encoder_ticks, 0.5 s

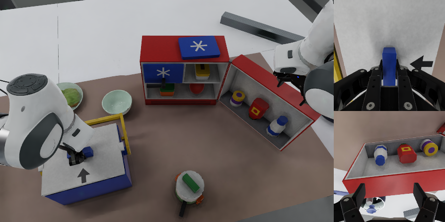R joints 32 -31 -23 -126 -28 100 -94, 437 -453 324, 14 -26 -96, 93 36 4, 80. L joints -16 -10 -12 -125 -1 115 64, 455 211 184, 0 3 -100, -100 -4 -1, 23. Camera 135 9 834, 54 -13 -83, -23 -97 0
2407,1690,1786,620,1726,3188,977,80,1871,1938,1908,626,2041,3352,2773,23

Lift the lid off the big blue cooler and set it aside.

2398,1710,1871,512,1588,3268,1100,80,1859,1856,1906,629,2020,3266,2768,0
